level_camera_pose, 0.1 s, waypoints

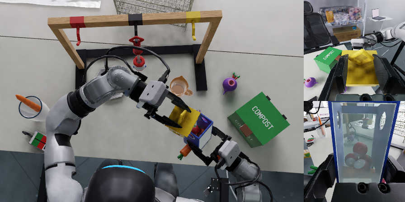R 127 788 104, -74 9 66, 67 8 74, 60. L 71 650 125, 86 16 -49, -50 1 -87, 37. Camera 927, 0 97 25, 100 0 0
R532697276426509566567508574060 L518662281586516451450501413037

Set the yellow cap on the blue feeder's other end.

R530698274421508561561509578019 L521660280585510448447504415000
